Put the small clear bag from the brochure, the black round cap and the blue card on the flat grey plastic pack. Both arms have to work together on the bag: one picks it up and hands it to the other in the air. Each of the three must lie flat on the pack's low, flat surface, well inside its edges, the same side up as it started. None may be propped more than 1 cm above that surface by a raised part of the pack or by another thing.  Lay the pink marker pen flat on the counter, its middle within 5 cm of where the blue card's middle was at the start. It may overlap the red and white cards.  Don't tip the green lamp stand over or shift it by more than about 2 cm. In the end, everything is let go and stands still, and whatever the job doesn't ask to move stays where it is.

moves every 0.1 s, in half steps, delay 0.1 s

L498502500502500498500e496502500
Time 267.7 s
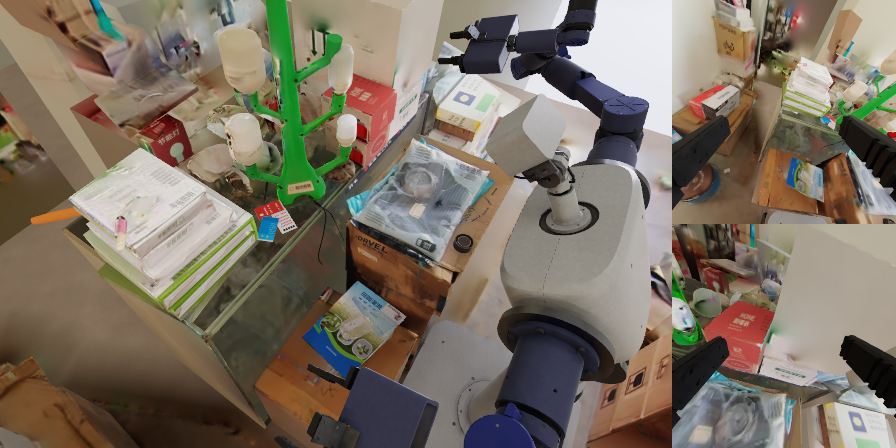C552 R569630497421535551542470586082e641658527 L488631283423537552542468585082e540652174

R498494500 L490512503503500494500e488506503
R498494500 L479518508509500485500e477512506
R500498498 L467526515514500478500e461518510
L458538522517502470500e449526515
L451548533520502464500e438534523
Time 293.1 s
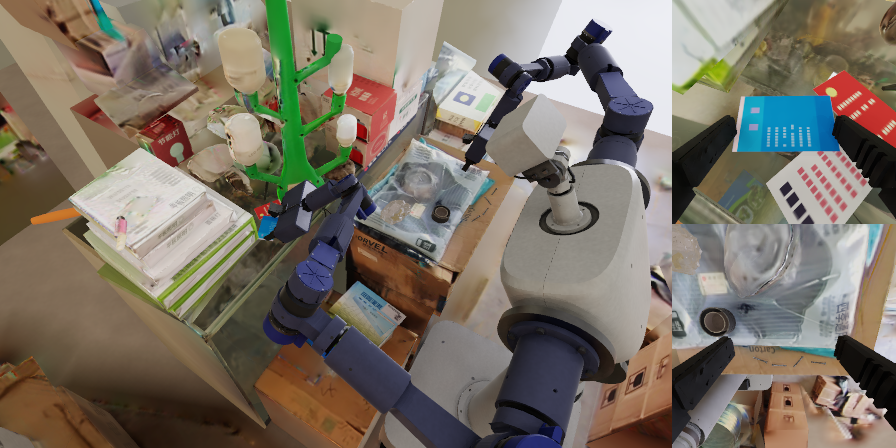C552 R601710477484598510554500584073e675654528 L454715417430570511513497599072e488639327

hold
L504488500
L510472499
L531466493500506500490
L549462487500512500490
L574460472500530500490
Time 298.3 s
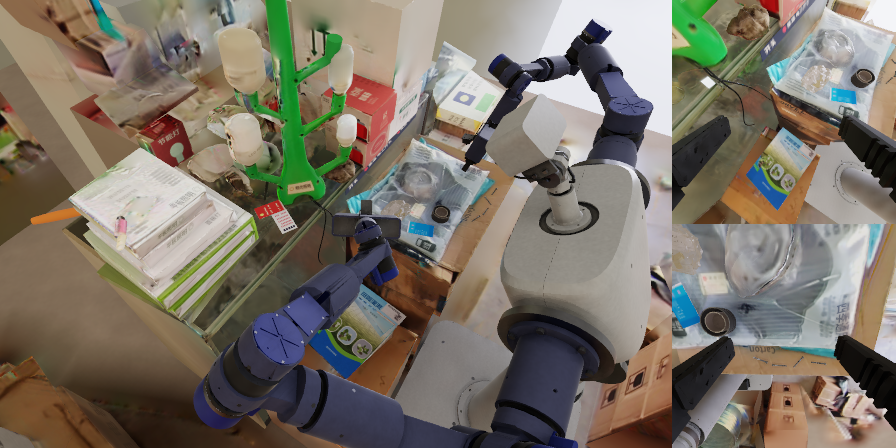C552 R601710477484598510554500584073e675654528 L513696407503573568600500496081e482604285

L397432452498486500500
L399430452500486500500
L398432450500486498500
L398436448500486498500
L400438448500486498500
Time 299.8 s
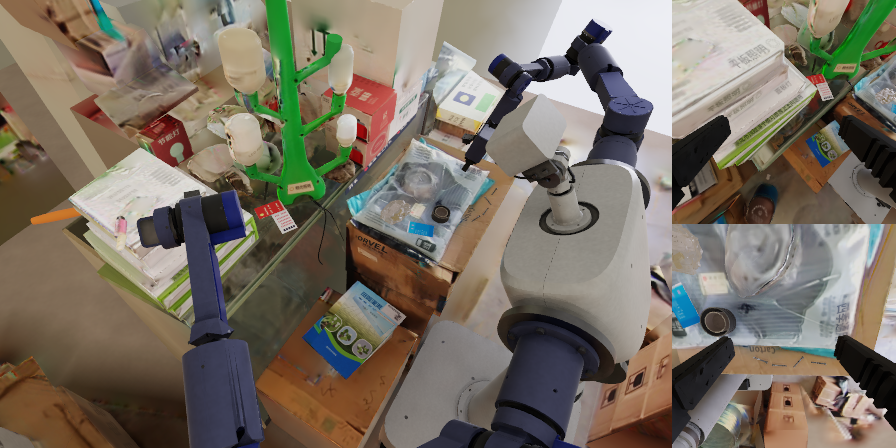C552 R601710477484598510554500584073e675654528 L433649369481575563596501527080e480608245

L381476478498494498488
L378482485500494498491
L389492493500496498484
L397500499500498500487
L430506501500500500493
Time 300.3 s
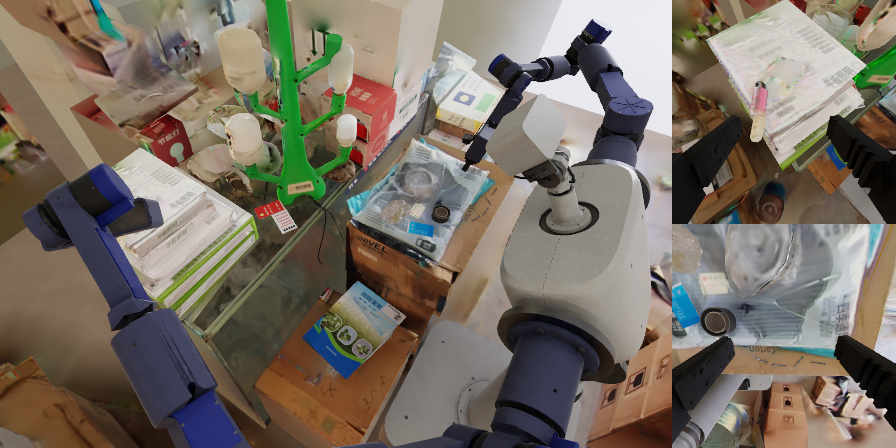C552 R601710477484598510554500584073e675654528 L402643364478576561595501532061e476611259

L458508504
L482504504
L496502502
hold
hold
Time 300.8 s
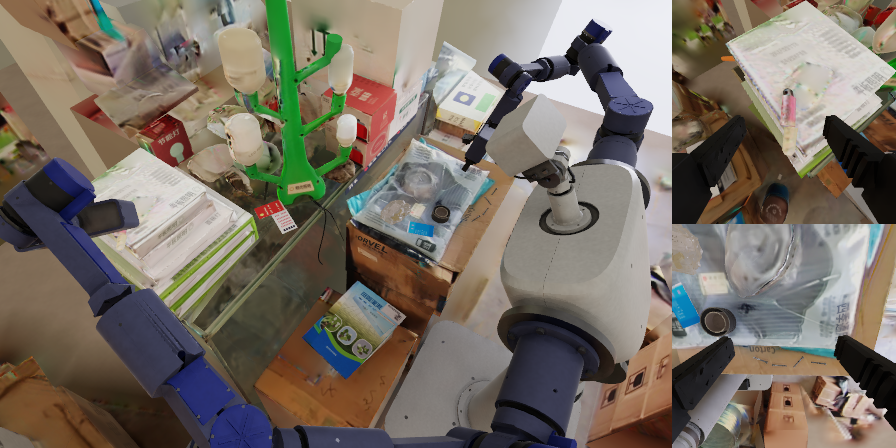C552 R601710477484598510554500584073e675654528 L394644364478576561595501532058e474614269

hold
L497512512500506500489
L497524524500512500489
L497542526500510498487
L497554524500508498491
L498546516500504500493
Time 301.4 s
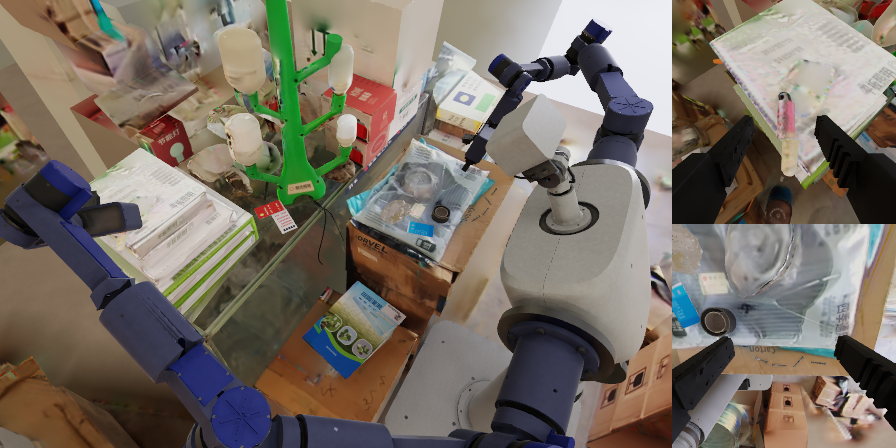C552 R601710477484598510554500584073e675654528 L393650368483576562597501526044e473617273

L499536508
L498518502500500500460
L498504500500500500460
L500500500500500500473
L500500500500500500490
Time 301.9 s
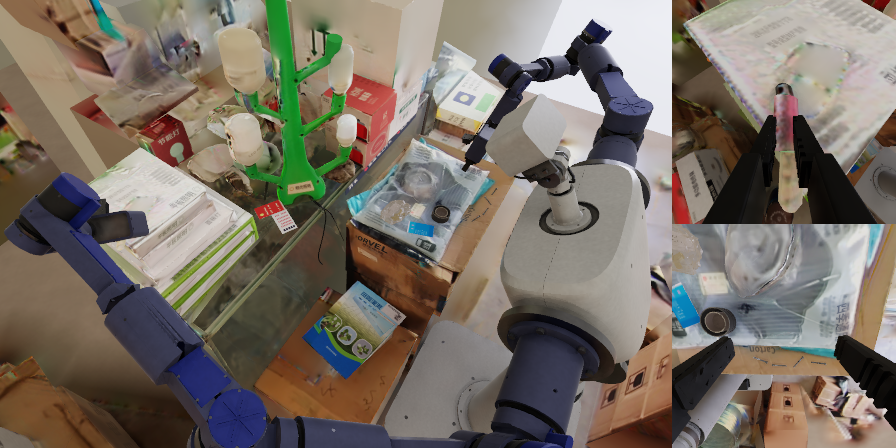C552 R601710477484598510554500584073e675654528 L393656370484576562597501524011e471620274

L500500500500500500490
L500500500500500500490
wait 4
L500484496
L501470494
L515452492500498500490
L527440489500494500490
L566460493500486500490
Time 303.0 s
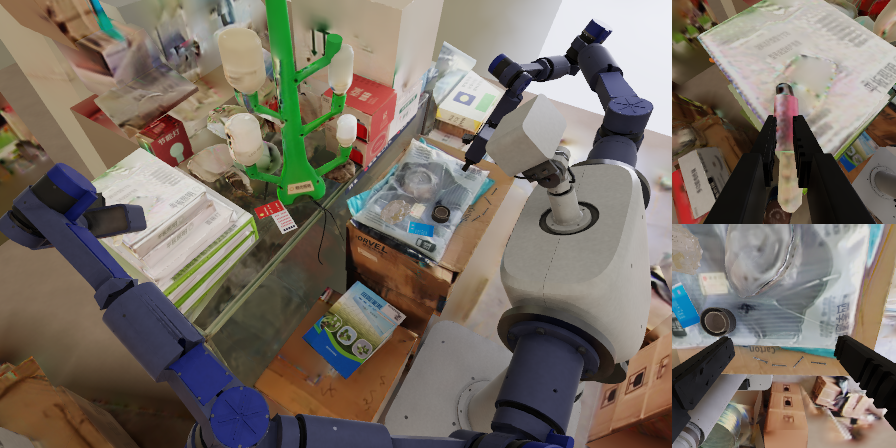C552 R601710477484598510554500584073e675654528 L395649369483576562597500526011e473618271

L596488496500480502490
L616500496500476504490
L625502499500474502490
L624516511500474502490
L619530522498470502490
